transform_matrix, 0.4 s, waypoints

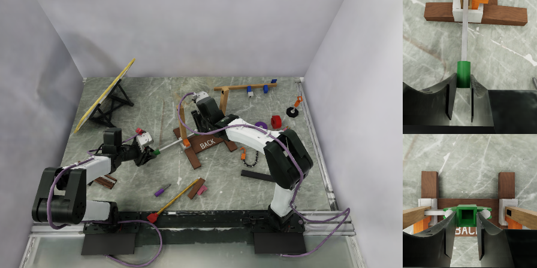R 380 -30 101, 65 32 -69, 46 -89 3, 30. L 270 173 54, 42 -78 -47, -88 -48 2, 20. Camera -180 -11 963, 51 -2 -86, -1 -100 1
right matrix: 0.599 0.462 0.654 0.380 0.337 -0.886 0.317 -0.030 0.726 0.031 -0.687 0.101; gripper: 0.030
left matrix: 0.239 -0.876 0.418 0.270 -0.407 -0.482 -0.776 0.173 0.881 0.015 -0.472 0.054; gripper: 0.020

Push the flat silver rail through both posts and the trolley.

right matrix: 0.601 0.462 0.652 0.380 0.338 -0.886 0.316 -0.030 0.724 0.030 -0.689 0.101; gripper: 0.000
left matrix: 0.240 -0.878 0.413 0.272 -0.408 -0.478 -0.778 0.169 0.881 0.019 -0.473 0.057; gripper: 0.000
